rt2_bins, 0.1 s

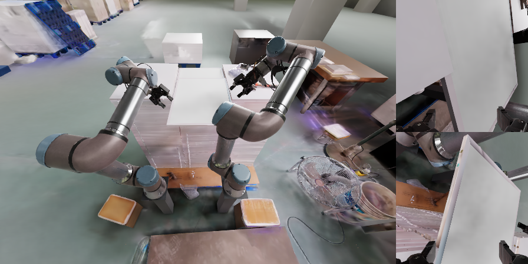R 385 -245 93, -12 69 -72, -20 69 70, 88. L 330 153 55, -26 -70 -67, -23 -63 74, 88. Camera -340 -4 567, 66 -2 -75, -2 -100 1

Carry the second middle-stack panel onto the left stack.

0 125 128 126 130 130 129 0 128 128 128 128 128 128 0
